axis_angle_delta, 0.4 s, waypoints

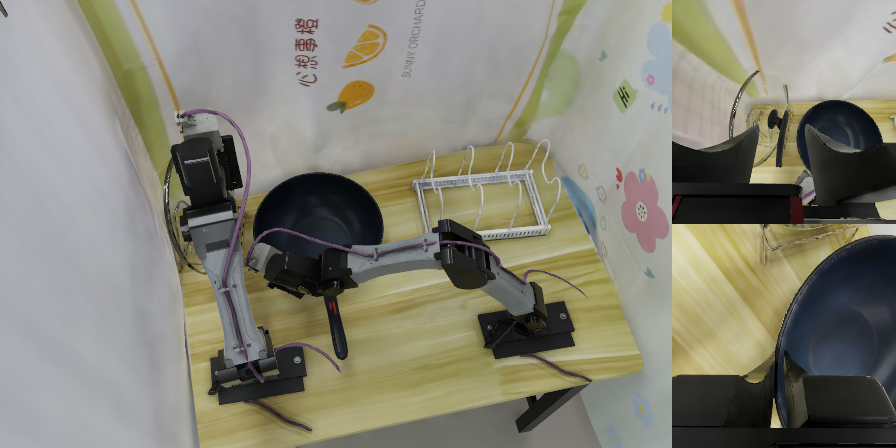R 176 220 74, 55 46 -69, 80 -52 29, 8. L 261 328 417, 92 4 -40, 4 -100 0, 55. Camera -446 211 1362, 50 -8 -86, -17 -99 0

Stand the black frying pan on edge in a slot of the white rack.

right position: 0.6 -0.6 0.8; rotation: 0.49 0.86 -0.14 2.1; gripper: 0.0
left position: -0.4 0.3 0.4; rotation: 0.02 -0.31 0.95 1.5; gripper: 5.6
